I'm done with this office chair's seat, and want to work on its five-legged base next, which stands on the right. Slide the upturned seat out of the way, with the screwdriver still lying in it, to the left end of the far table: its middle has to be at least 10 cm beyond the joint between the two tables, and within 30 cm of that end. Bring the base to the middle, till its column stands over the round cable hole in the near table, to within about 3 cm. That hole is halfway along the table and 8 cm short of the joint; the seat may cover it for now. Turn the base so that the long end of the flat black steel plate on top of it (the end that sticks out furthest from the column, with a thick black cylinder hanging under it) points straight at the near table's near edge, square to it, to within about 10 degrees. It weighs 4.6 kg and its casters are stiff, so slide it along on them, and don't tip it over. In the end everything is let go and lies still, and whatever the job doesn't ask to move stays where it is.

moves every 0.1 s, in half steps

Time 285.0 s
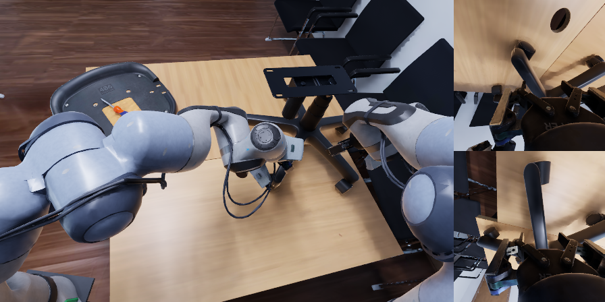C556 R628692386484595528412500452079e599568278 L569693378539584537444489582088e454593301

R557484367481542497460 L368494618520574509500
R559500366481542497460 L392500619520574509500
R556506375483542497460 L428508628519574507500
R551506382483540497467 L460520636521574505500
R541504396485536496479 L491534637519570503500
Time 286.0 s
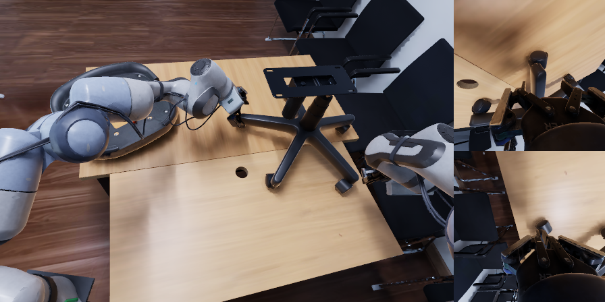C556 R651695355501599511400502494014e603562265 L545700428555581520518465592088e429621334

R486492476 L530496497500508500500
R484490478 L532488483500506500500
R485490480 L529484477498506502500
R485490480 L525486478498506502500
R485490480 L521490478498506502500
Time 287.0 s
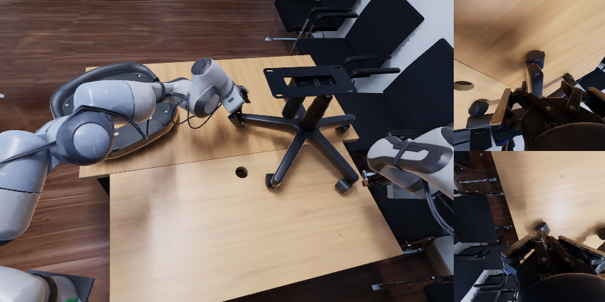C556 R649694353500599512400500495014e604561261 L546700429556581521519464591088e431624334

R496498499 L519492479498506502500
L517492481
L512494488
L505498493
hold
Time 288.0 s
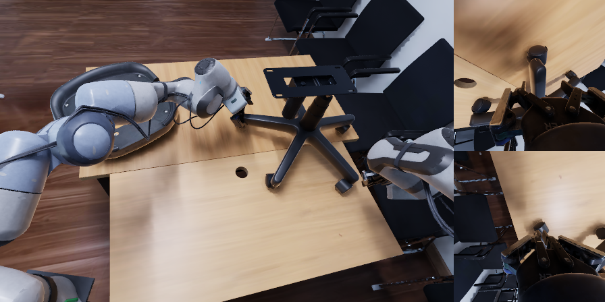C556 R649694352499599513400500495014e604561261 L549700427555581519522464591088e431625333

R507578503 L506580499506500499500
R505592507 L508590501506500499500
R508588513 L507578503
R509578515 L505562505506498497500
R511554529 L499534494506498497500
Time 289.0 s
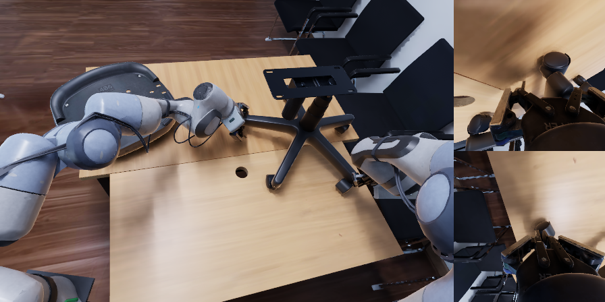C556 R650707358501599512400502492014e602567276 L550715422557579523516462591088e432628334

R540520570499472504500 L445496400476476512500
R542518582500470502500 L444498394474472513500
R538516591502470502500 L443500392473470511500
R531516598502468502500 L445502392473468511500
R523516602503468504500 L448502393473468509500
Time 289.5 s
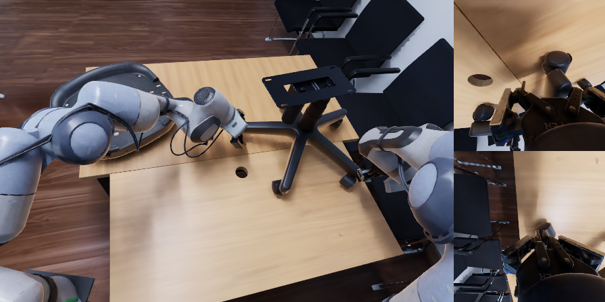C556 R656707365499600510403501475014e604571282 L546713410551583522502474596088e430615331

R516518605505468503500 L450504393471468509500
R508518606505468503500 L452506393471466507500
R499518606505466505500 L452508393471466507500
R489518605503466506500 L452508393471466507500
R481520605503468506500 L452508393469466507500
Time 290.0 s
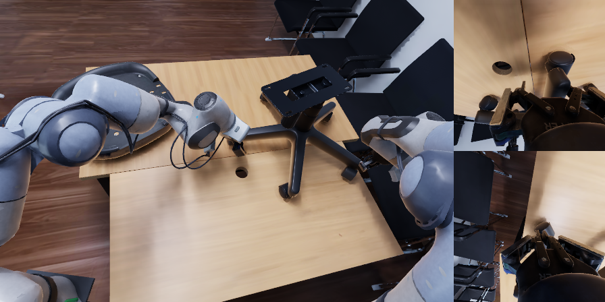C556 R659707376498600509409502458014e606576289 L543712398547586518485487598088e431605327

R472520602503468506500 L452508393468466505500
R466520601503468506500 L452508394470466505500
R457520594503466506500 L450508395470468505500
R448520588501466508500 L450506397470468505500
R500500500500500500500 L500500500500500500500
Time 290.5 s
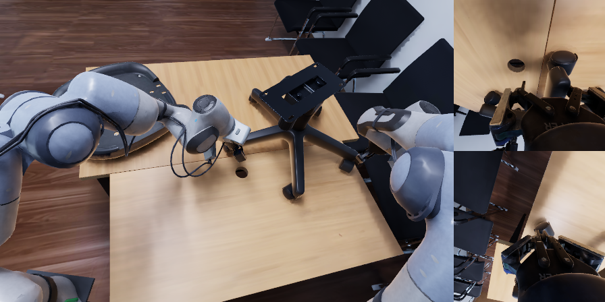C556 R659707385498600509416503446014e607580293 L541711391545588515474497596088e431599324

R500500500500500500500 L500500500500500500500
R496502501
R492504499
R492506499
R494506499
R494506499
R498520490499498506500 L486508502492496501500
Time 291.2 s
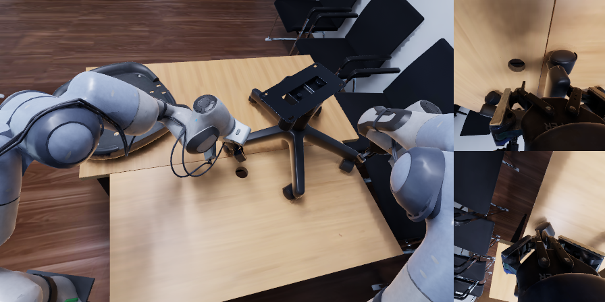C556 R659706385499600510416504447014e607579293 L542711391545588515475496597088e431599324

R505532481499498508500 L474512502486494500500
R503534483500498512500 L476512500478494502500
R498534490500496514500 L482508499476492500500
R482528511502496514500 L489502486480494499500
R464524526502496512500 L495500470488494498500
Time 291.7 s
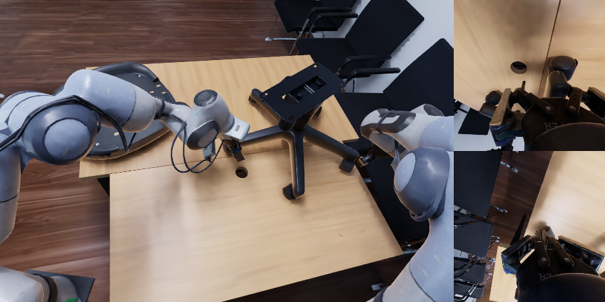C556 R661708383497600509415502447014e609580293 L539712390543590509473504596088e429600325

R451522537502490512500 L486500454489492498500
R444520544502486510500 L477500437489488498500
R449520549502482510500 L470500420489480498500
R447520558502476510500 L464500405488476500500
R439520569502472512500 L457500392486474502500
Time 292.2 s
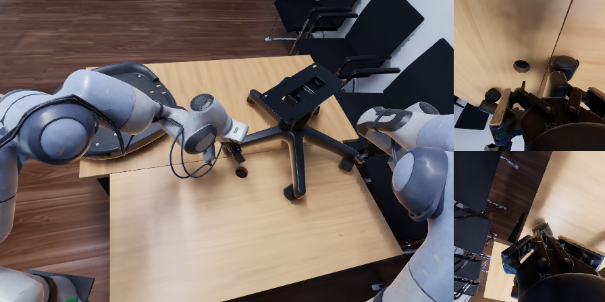C556 R657708386496599509418502442014e608580293 L539712387546588511467506594088e428599324

R429522575502470512500 L453502386485474507500
R423522576502470512500 L453502386487472506500
R500500500500500500500 L500500500500500500500
R500500500500500500500 L500500500500500500500
R499500496
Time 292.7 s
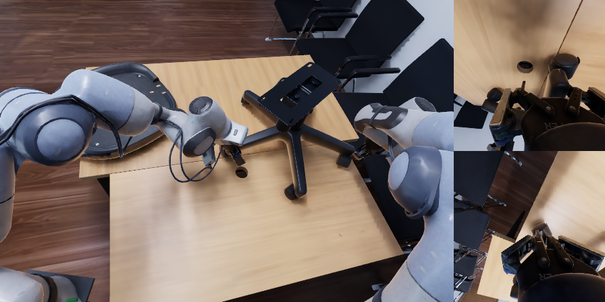C556 R656707389496599509422503437014e608582295 L539711386546588511465507593088e428597323

R495504495
R493506493
R493508493
R493508493 L496502503
R510518496499486504500 L486502502496498503500
R526526498497472509500 L476502504494498503500
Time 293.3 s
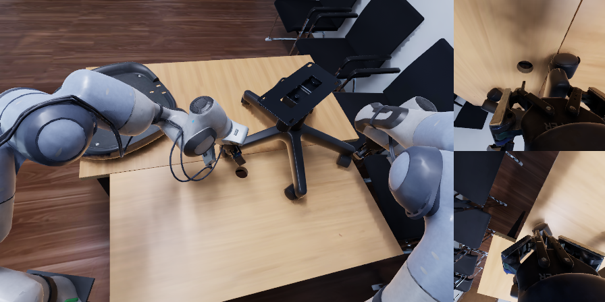C556 R657707389497599510424504436014e608581295 L539712386545589510465507594088e429597323

R524530500498460511500 L480504501495498505500
R517532505498454514500 L484504499493496505500
R493530519498464512500 L489504482492496503500
R468526530498476511500 L492502467494496503500
R451524533497482509500 L487502447494492501500
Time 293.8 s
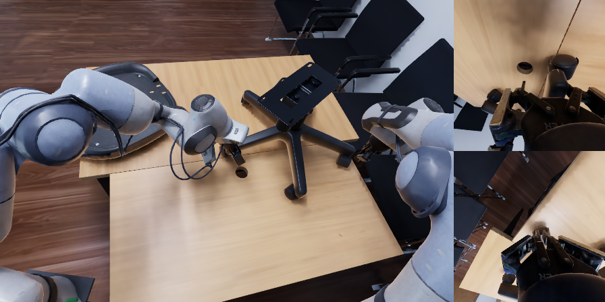C556 R658708389492599508436501423014e612583295 L539712386544590509465507593088e428597323

R444524530497482509500 L478502431494488501500
R450524527497480507500 L470502418492484503500
R444524532500478510500 L463502401491482506500
R436524539500476510500 L459502389489478508500
R430524542500474512500 L458502383489476508500
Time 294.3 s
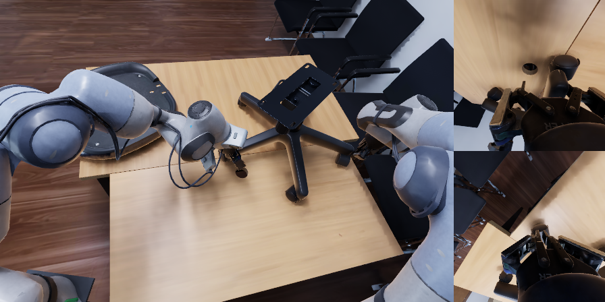C556 R655708391492599508443502418014e612583296 L538711380545589511458509591088e429594321

R425522547500472512500 L458502381489476508500
R421522550500470512500 L460502383489476506500
R500500500500500500500 L500500500500500500500
R500500500500500500500 L500500500500500500500
hold
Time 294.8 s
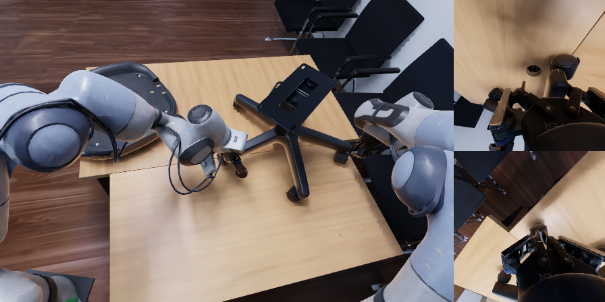C556 R654708393493599507447502415014e611584296 L537711378544589512457510590088e430592319

R495504495
R493506495
R493508495
R493508495
R493508495
R523510490497478509500 L494500501496496503500
R550512485498456514500 L492500503495494505500
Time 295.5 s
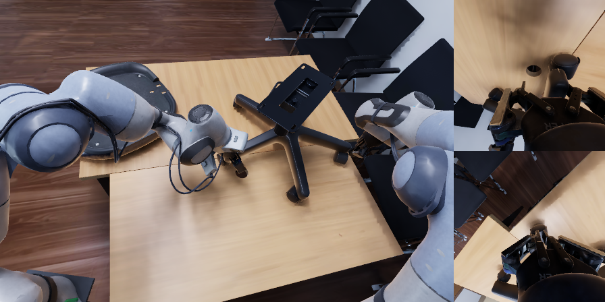C556 R655707392492599507451502413014e612584296 L537712378543589511457510590088e430592319

R546542486498458514500 L492500503495494505500
R534572498498472512500 L494500501496494503500
R504596512500484510500 L496500501496494501500
R479606522499490508500 L496500499498494500500
R461584533501492508500 L500500490498494500500
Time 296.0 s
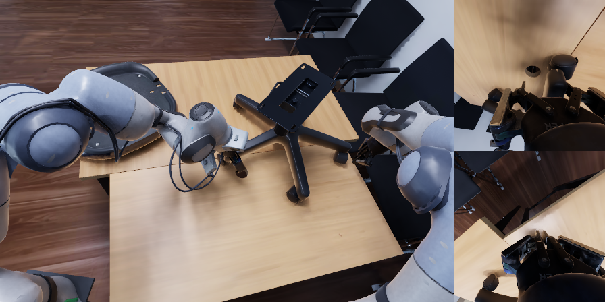C556 R659716389489599503463499407014e617588298 L537712378542590511457510590088e430592319

R452554539503494508500 L505500483498494500500
R444528540503496506500 L507500470498494500500
R438514541503498506500 L508500462498494500500
R433510546503494508500 L499498447496488501500
R420512556504486510500 L494498430496482501500
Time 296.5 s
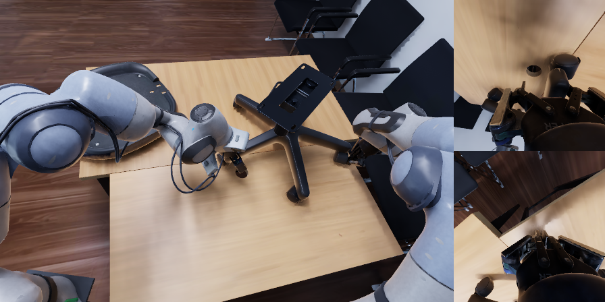C556 R656720391490599503466499406014e616590301 L538712378542590511454510588088e430591318

R410512566504482512500 L487498413494478501500
R398512572504476513500 L482498395492474501500
R389512573505474515500 L481498386490474502500
R384514570503472518500 L480498384490474502500
R381516567501470518500 L482498383490472500500
